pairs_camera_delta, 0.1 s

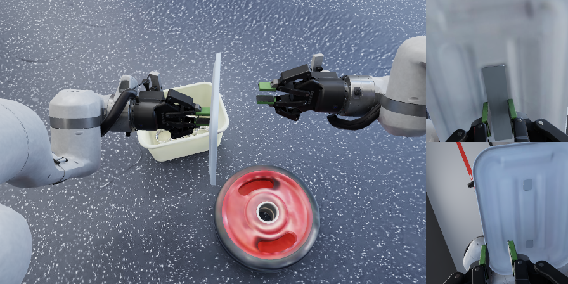R 109 -106 681, -100 -4 2, -1 69 72, 30. L -15 -60 733, 100 4 -2, 2 -69 -72, 27. Camera 957, 0 -48 -88

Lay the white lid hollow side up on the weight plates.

R: position x=-6 y=-2 z=-3 grip=+1 | L: position x=+0 y=+0 z=+0 rotation rx=+0.1 ry=+0.1 rz=+0.0 grip=-27
